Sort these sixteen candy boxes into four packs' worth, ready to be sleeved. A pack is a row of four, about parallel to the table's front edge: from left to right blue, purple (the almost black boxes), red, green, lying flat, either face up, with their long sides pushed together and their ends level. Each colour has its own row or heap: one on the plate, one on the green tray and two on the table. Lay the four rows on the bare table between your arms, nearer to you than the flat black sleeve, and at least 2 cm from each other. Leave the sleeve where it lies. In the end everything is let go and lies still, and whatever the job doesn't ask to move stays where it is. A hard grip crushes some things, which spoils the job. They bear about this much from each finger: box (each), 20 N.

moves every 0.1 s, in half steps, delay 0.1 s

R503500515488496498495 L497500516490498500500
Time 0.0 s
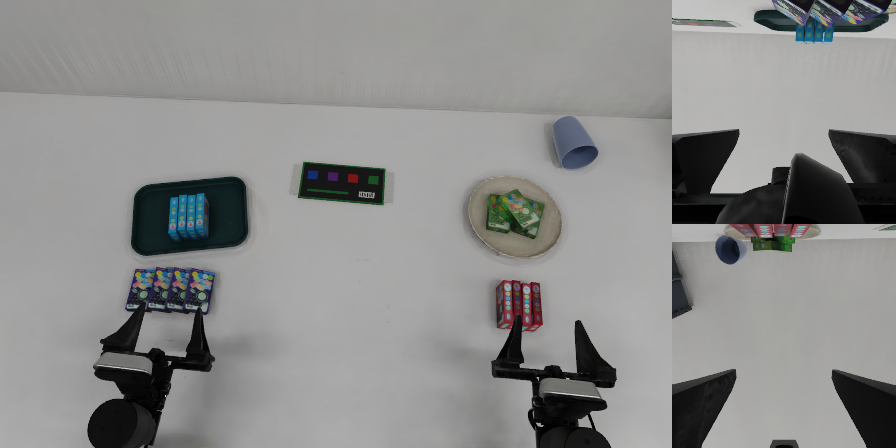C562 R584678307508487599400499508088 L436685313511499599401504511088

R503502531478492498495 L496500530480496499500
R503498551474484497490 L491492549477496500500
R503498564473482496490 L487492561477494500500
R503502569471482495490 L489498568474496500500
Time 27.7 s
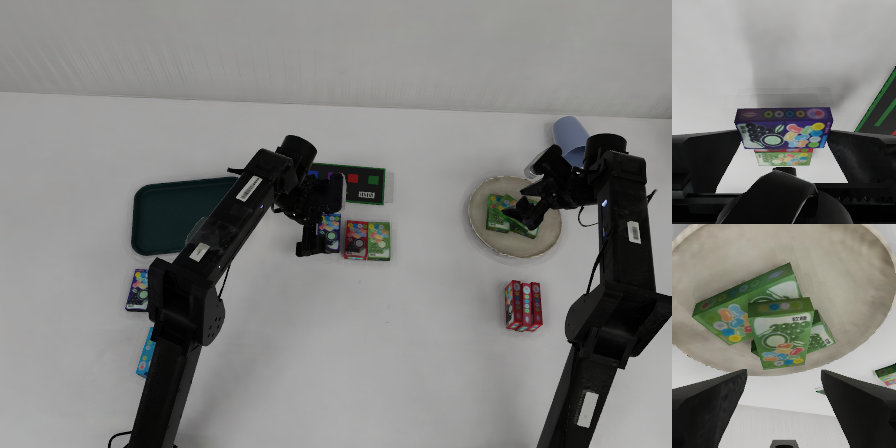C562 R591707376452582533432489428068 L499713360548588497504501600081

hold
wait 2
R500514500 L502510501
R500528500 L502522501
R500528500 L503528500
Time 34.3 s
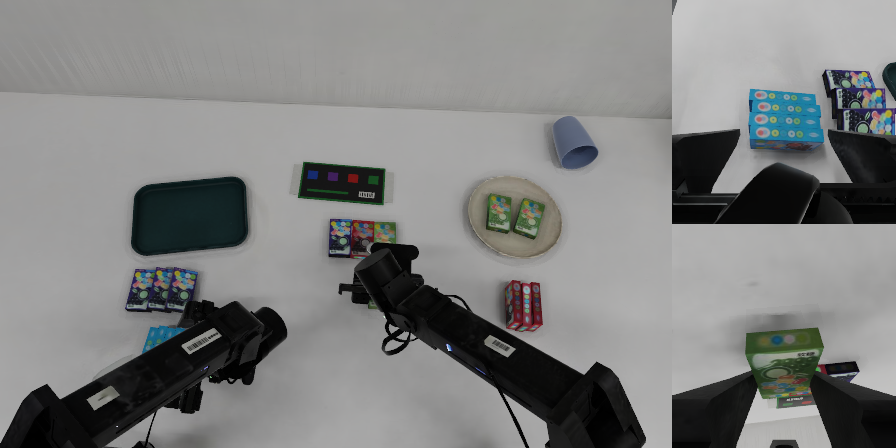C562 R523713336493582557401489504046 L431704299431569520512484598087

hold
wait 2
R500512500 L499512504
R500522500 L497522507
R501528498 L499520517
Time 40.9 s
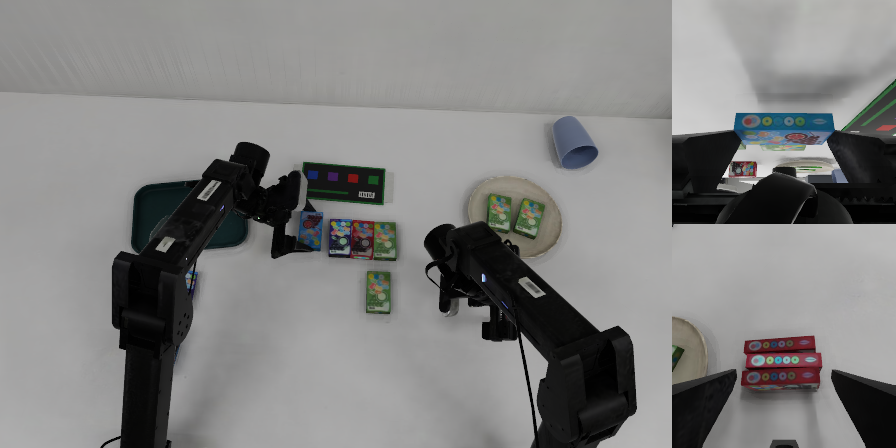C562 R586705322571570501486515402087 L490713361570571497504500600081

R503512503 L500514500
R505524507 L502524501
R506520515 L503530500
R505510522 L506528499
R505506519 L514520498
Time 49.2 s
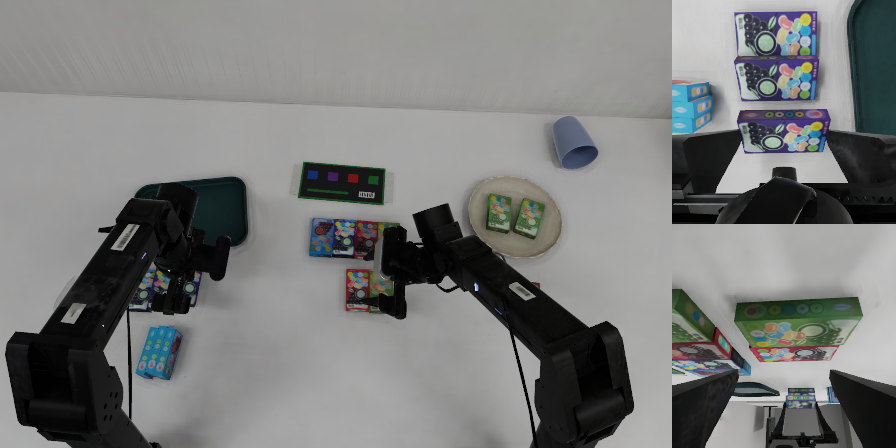C562 R518711337431571511484499401081 L435709332493600502506499600081

R568494540491542492490 L571494498498496486500
R570494541491542492490 L571496498496498486500
R570494541491544492490 L571498498496498486500
R569492542492544491490 L571500498496498486500
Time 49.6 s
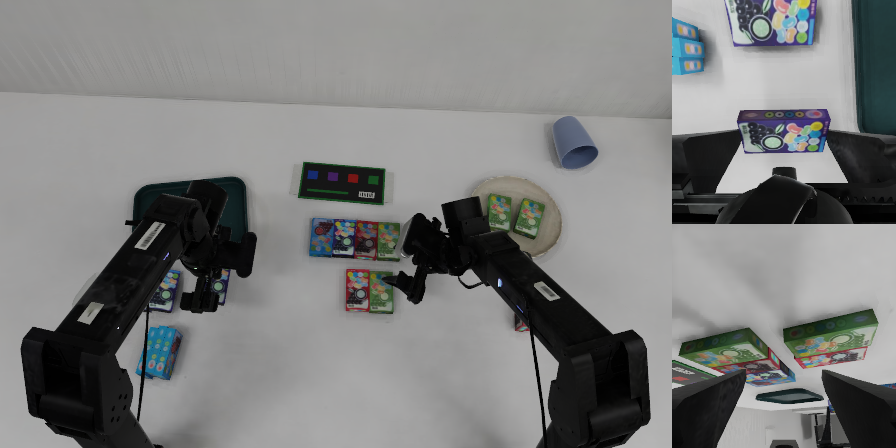C562 R530710344438575523458494409066 L448708332500600501506499600081

R569492542493544492493 L572500499498498486500
R569494542492544494500 L572500499498496486500
R571496542492544494500 L574502501498496486500
R570496544492544494500 L573504502498498486500
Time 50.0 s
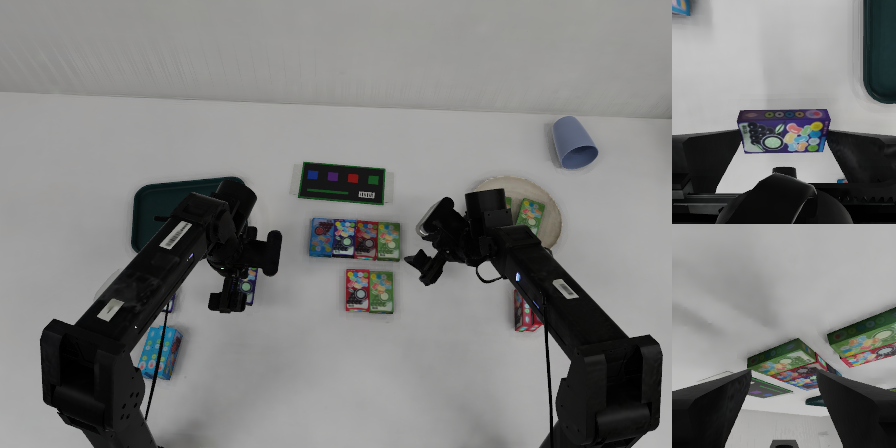C562 R543708353449578536435492424060 L461708332508600501505499600081

R570502541491544492500 L573504502498498486500
R571504539491544492500 L574504503498498486500
R571504539491546492500 L574504503497498485500
R573504541491546492500 L573506502497498485500
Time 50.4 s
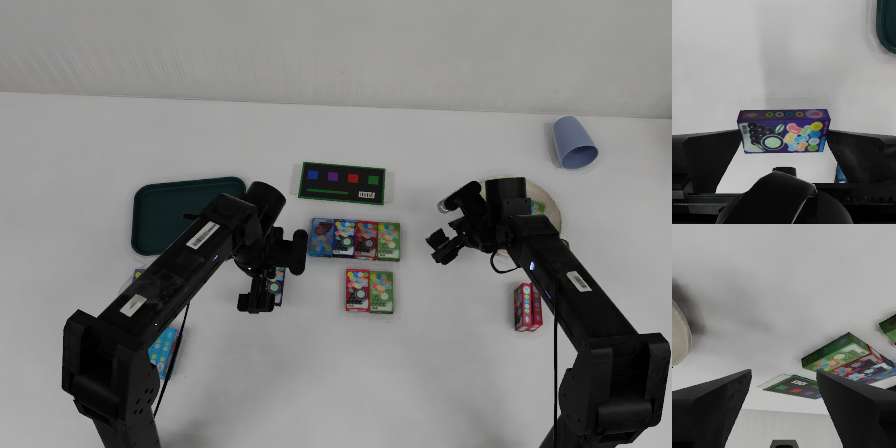C562 R555707361463582544417492445060 L474709332515599499505500600081

R573506541491544492500 L573508502498498486500
R574506539491544492500 L574508503498498486500
R572508538491546492500 L567508503500498484500
R572508538491546492500 L557508502500498484500
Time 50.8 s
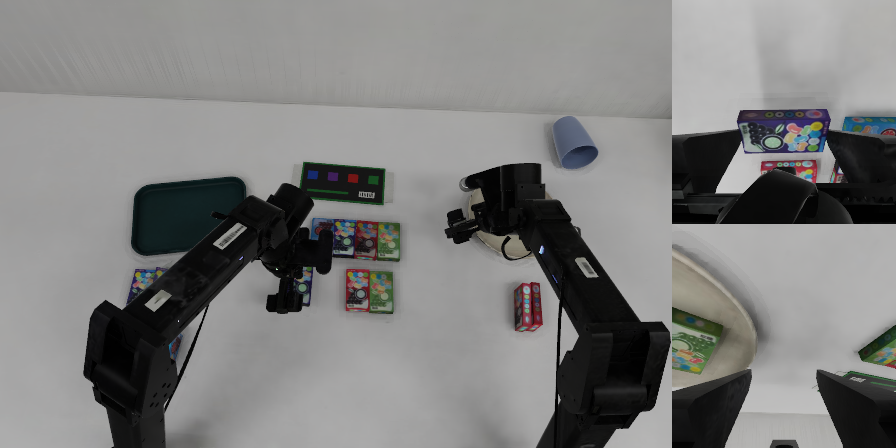C562 R568708369478585547405493470060 L487710332522598499505500600081

R572510535491544492500 L547508502498498486500
R566510530491540492500 L537508502497498487500
R549508522492530494500 L529504503499498489500
R540508517494526495500 L523504503499500489500
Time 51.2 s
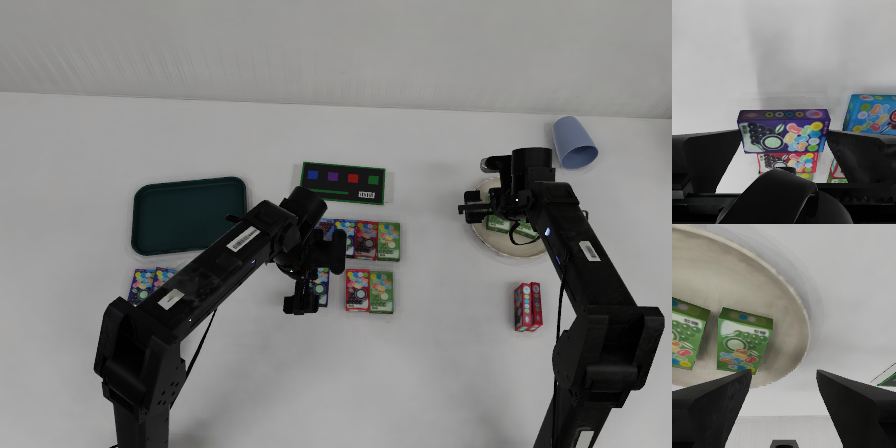C562 R579708375492588547400495493060 L493711332528596499504500600081

R537510515494526495500 L520506501499500492500
R536510513494526495500 L517508498498500493500
R531510509494522495500 L514508498498500493500
R520506504497514495500 L511506499498500493500
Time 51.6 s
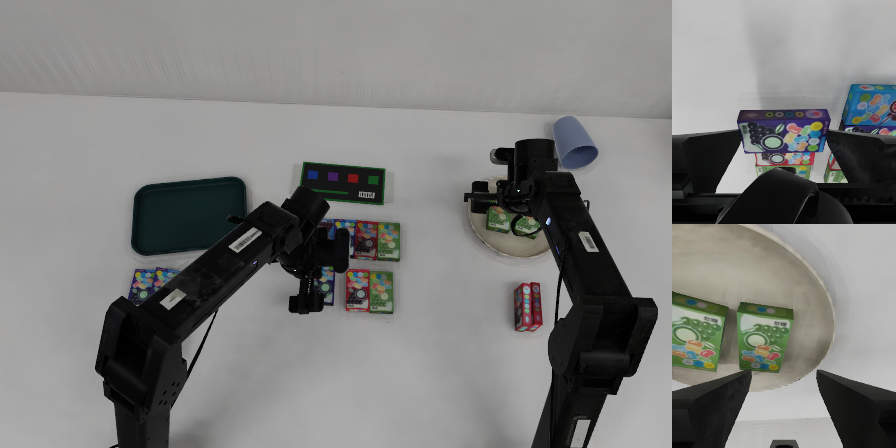C562 R584709378499589545400496506060 L495711333532595500504499600081

R519506502497512495500 L511506499497500495500
R522508505497514495500 L510506498497500495500
R523510506497516495500 L511506499498500493500
R523510506497518495500 L511506499498500493500
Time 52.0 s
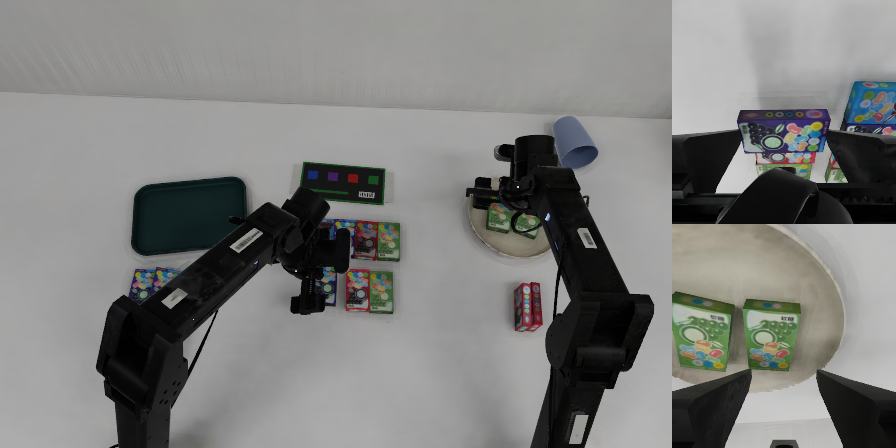C562 R586710379503590544401497513060 L496712333534594499504499600081

R523508506497518495500 L510506500498500493500
R519506502497512495500 L508504499
R514506498497506495500 L506504499
R510506498 L504504498
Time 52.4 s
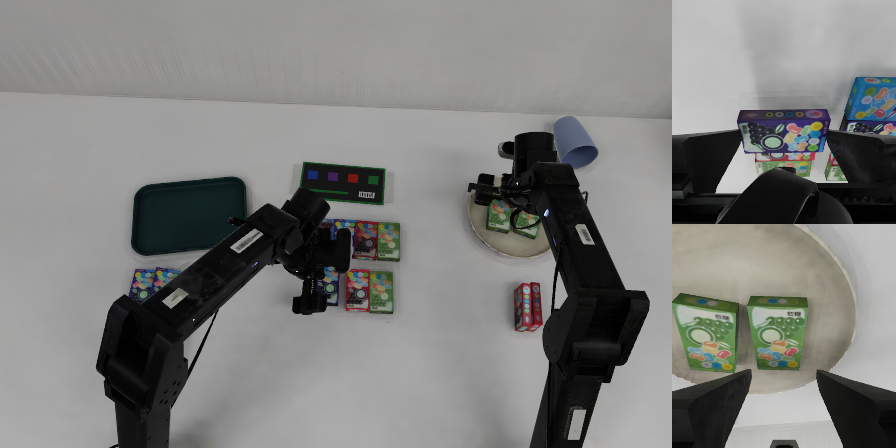C562 R588710380506590542402498519060 L497712333535593499504499600081

R508506499 L504504498
R508506499 L504504498
R508506499 L503504500
R506504499 L500504500
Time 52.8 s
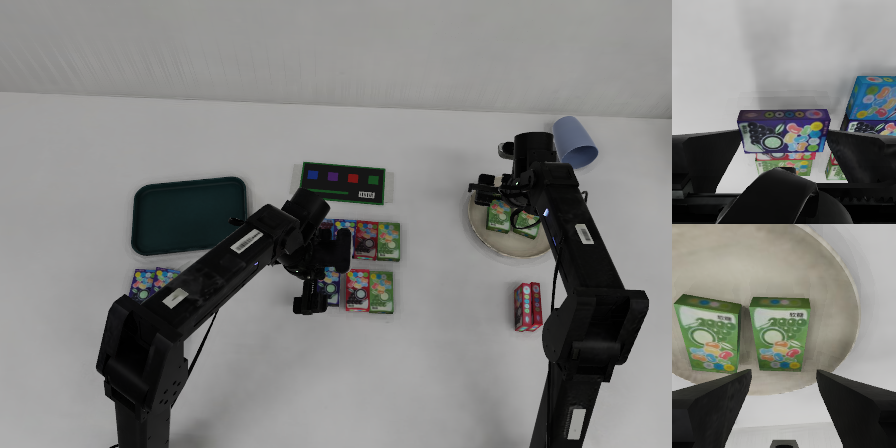C562 R588711380508590542402499520060 L498712333536593498504500600081

R504502498
hold
hold
hold
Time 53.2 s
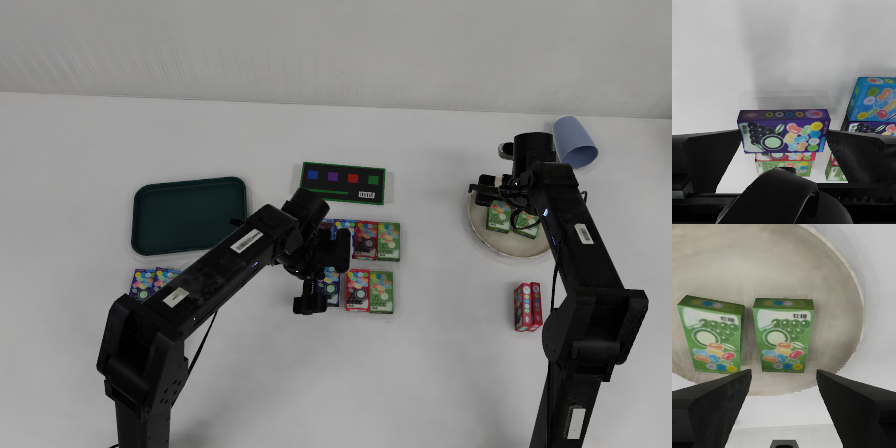C562 R589711380509591542402500520060 L497713333537593498504500600081

R502514501 L501512498
R502526501499502502500 L503522500
R502528501 L504526501
R502524501 L507524501
R499516504 L516516500
